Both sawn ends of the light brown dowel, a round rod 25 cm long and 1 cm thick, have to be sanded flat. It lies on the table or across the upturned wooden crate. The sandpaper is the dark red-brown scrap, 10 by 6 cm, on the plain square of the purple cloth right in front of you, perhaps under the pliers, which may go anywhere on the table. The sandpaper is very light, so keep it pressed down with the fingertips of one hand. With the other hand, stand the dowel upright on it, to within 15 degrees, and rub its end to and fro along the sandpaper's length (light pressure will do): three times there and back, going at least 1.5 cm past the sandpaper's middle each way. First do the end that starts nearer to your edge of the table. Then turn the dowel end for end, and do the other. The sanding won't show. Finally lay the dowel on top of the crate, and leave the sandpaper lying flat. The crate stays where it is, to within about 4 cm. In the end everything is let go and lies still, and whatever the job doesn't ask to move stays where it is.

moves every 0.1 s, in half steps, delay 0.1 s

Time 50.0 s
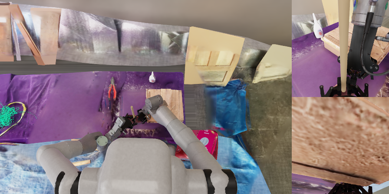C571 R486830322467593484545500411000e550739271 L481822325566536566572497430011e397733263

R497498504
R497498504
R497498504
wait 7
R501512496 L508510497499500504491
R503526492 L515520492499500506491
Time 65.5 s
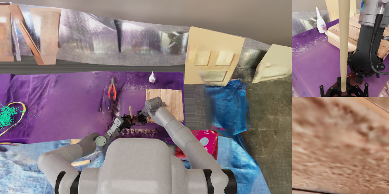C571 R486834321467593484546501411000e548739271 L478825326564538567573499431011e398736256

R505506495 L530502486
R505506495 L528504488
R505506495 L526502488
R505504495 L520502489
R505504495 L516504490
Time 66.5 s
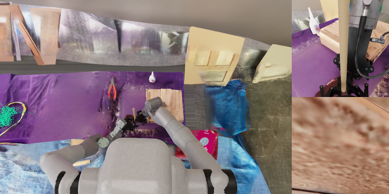C571 R486834321467593485546501411000e548739271 L480825323567537565571496429011e399736256

R505506495 L437502529501496506491
R505506495 L448502525501496504491e487492492
R505504495 L459502520e491496491
R505504495 L484502510
R505506495 L503502505
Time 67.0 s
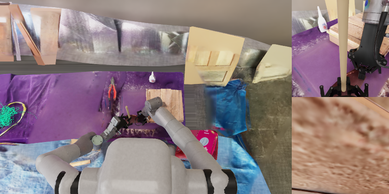C571 R486834321467593484546501411000e548739271 L473825326566538565571497430011e397735255

R505506495 L514502500
R505506495 L523502495
R505506495 L528502490
R505506495 L532502487
R505506495 L532502487
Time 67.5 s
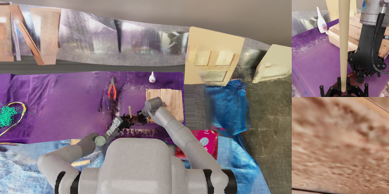C571 R486834321467593485546501411000e548739271 L477825326564538567573499431011e398736255

R505504495 L532502487
R505504495 L530502486
R505506495 L530502486
R505506495 L524502489
R505506495 L518502490
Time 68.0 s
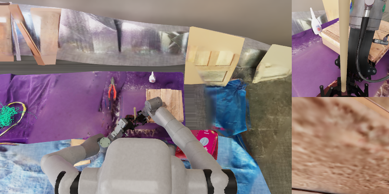C571 R486834321467593484546501411000e548739271 L484826324564538567572498431010e400738255

R505504495 L492502499
R505504495 L473502506
R505506495 L456502514
R505506495 L444502522
R505506495 L437502527e483490491
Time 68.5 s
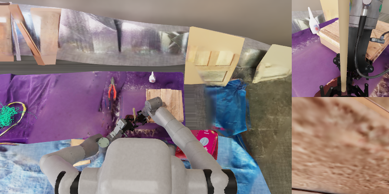C571 R486834321467593485546501411000e548739271 L480825323567537565571496429011e399737255

R505504495 L437502529501496504491e483490491
R505504495 L448502523
R505506495 L463502517
R505506495 L484502510
R505506495 L501502506
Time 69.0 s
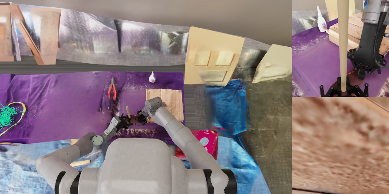C571 R486834321467593484546501411000e548739271 L473825326566538565571497430010e397736254

R505506495 L512502502
R505506495 L521502497
R505506495 L527502492
R505504495 L532502487
R505504495 L533502485
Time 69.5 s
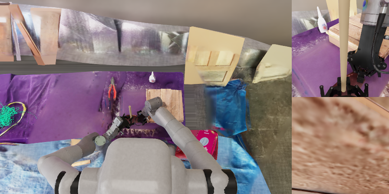C571 R486834321467593484546501411000e548739271 L477826326564538567573499431011e398737254

R505506495 L532502487
R505506495 L530502486
R505506495 L530502486
R505506495 L524502489
R505504495 L517502492
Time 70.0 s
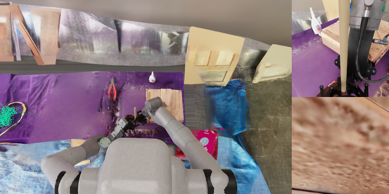C571 R486834321467593484546501411000e548739271 L483826324564538567572499431010e400738254

R505504495 L492502499
R505506495 L473502506
R505506495 L456502514
R505506495 L442502522
R505504495 L437502527e483490491
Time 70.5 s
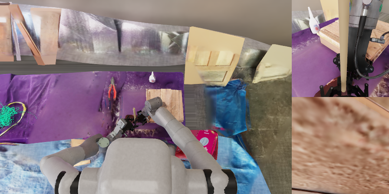C571 R486834321467593484546501411000e548739271 L481826323566538565571497430010e399738253

R505504495 L437502529e485492492
R505506495 L450502523
R505506495 L463502517
R505506495 L485502508
R505506495 L499502504
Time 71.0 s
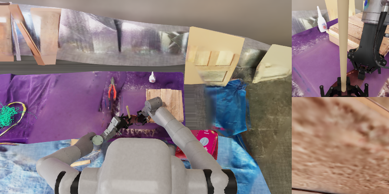C571 R486834321467593484546501411000e548739271 L473826326566538565571497430010e397736252

R505504495 L512502500
R505504495 L521502497
R505506495 L527502492
R505506495 L532502489
R505506495 L532502487
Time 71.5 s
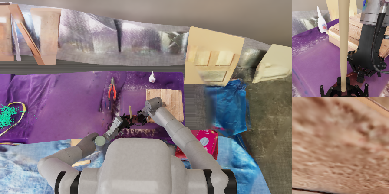C571 R486834321467593484546501411000e548739271 L477826326564538567573499431011e398737252

R505506495 L533502485
R505506495 L530502486
R505506495 L530502486
R505506495 L524502489
R505504495 L517502492
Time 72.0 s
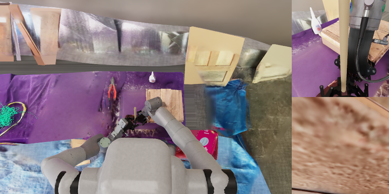C571 R486834321467593485546501411000e548739271 L484826324564538567572498431010e400738252

R505504495 L505494497
R505504495 L498486498
R505506495 L487472504
R505506495 L474460514
R505504495 L477470517
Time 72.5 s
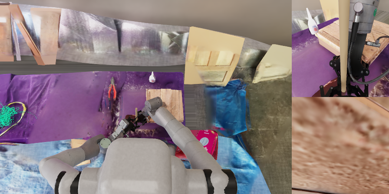C571 R486834321467593485546501411000e548739271 L483822322565540565571497430010e398737251

R505504495 L487482516e491496493
R505504495 L496490512e499502492
R505506495 L497494510
R505506495 L499494508
R505504495 L499492510
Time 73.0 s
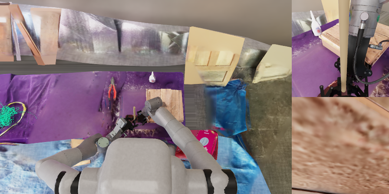C571 R486834321467593485545501411000e548739271 L482821323565539565572498430010e394735250

R505504495 L499494510
R505504495 L499494510
R505506495 L497494510
R505506495 L497492510
R505504495 L497492510
R505504495 L497494510
R505504495 L497494510
R505504495 L497494510
R505504495 L480476513
R505504497 L463460519
R505504497 L454456524
R505504497 L460458522
R505504497 L477470517
R505504497 L488484514
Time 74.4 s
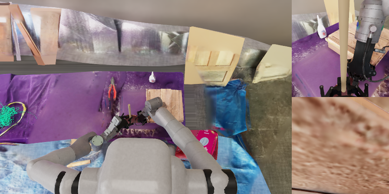C571 R486834320467593485545501411000e548739271 L474814325565539565572498430010e389730249

R505504497 L496490512
R505504497 L496492512
R505504497 L496492512
R505504497 L496492512
R505504497 L496492512
R505504497 L496492512
R505504497 L497494510
R505504497 L497496506
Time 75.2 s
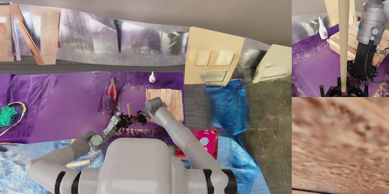C571 R486834320467593485545501411000e548739271 L474813325565539566572498430011e388730250

R505504497 L497498504
R505504497 L497498504
R505504497 L497498504
R505504497
R505504497
R505504497
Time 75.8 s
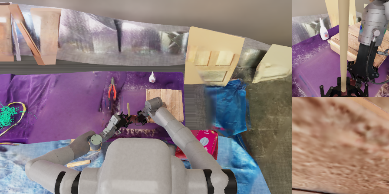C571 R486834320467593485545501411000e549739270 L474813326565538566572498431011e388729250

R505486497 L499492508494514513491
R505468497500500500500 L496482516488526525491
R501432510514494512500 L494466529487534530491
R499404520527490524500 L496466530485536534491
R536400519539484522500 L495462534485536534491
R569406514547478513500 L497462534487536534491
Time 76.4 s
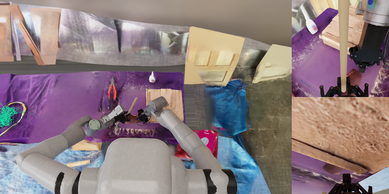C571 R488820321460591493550515415000e561741263 L473809329566563541551503414011e384720259

R606432508549474497500 L505470533490536539491
R627454504550472487500 L517474533492536543491
R637466500549470483500 L534478529497536546491
R638468496547470481500 L540484530503536547491
R638466498547472481500 L555496524507536550491
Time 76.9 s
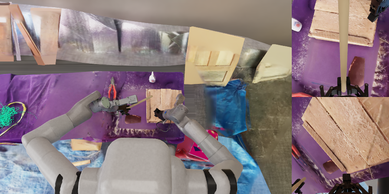C571 R516806324463590524570544443000e591735248 L474804336544588517520508402011e391714277

R638466498547472481500 L565504524512534554491e608498593
R638466494547472481500 L576510517518534555491e631498588
R639468492547472481500 L583514512520532554491
R629474491541474480500e565390455 L579516512520534556491
R617478489535476481500e547402469 L579516516520534558491
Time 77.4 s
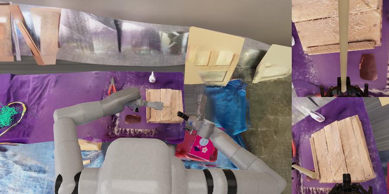C571 R549797325467577554586548485000e615712234 L489807341502598522485522404011e420713298

R584484490526484488500 L569526514518526545491
R566492492518488490500 L561538511514518530491
R529494496509494495500 L530542504506508515491
R512498500 L517540496
R495496503 L500524500
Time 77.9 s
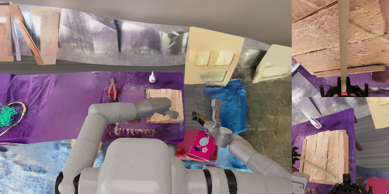C571 R567794323467570563591540502000e622697231 L502815344480592533463524410011e452712301

R495494505 L501510496
R493494505 L502502498
R493494505
R495494505
R493494505 L502502498
R493494505 L502502498
R493494505 L502502498
R493494505
R493494505
R495494503
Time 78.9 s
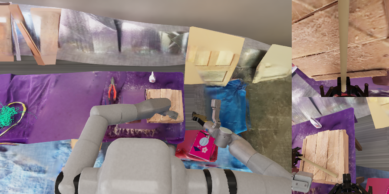C571 R566794323467570563591540502000e622697231 L502817343480592533463524410011e453714300

R497496504
R499498504
hold
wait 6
L500498500500500500529
L500498500500500500529
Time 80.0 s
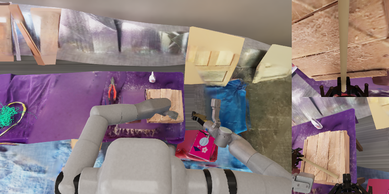C571 R566794324467570564591541503000e622697231 L502817343480592533463524410014e453714300

L500498500500500500523
L500498500500500500507
L490474499
L482450499500498498500
L444448498493486481500e382486517
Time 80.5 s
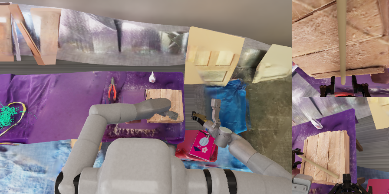C571 R566794324467570564591541503000e622697231 L501812342480592533463524410038e444713299

L414456493487474464500e322502498
L380466488483464451500
L378468480480464446500
L370470479480462446500
L373468483482462447500
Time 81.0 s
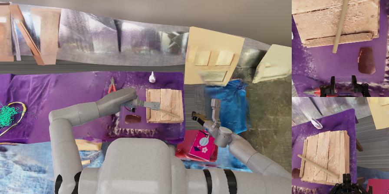C571 R566794324467570564591541503000e622697231 L476803339514598517497518402038e406711291

L377472484481464451500
L383474487484466455500
L408482491489476468500
L428490491491482478500
L466494495496490487500
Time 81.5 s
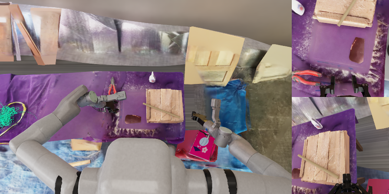C571 R566794324467570564591541503000e622697231 L453797335545589512523501403038e381708270

L482500499
hold
hold
hold
hold
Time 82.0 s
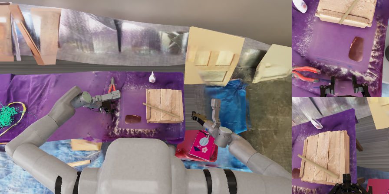C571 R566794324467570564591541503000e622697231 L451797335546588512525501403038e380707268

hold
hold
hold
hold
hold
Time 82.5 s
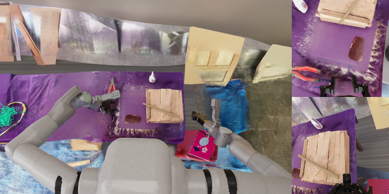C571 R566794324467570564591541503000e622697231 L451797335546588512525501403038e379707268

hold
hold
hold
hold
hold
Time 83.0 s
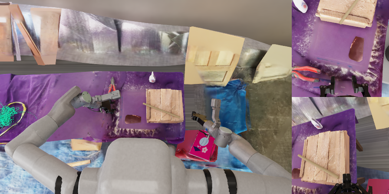C571 R566794324467570564591541503000e622697231 L451797335546588512525501403038e379707268

done
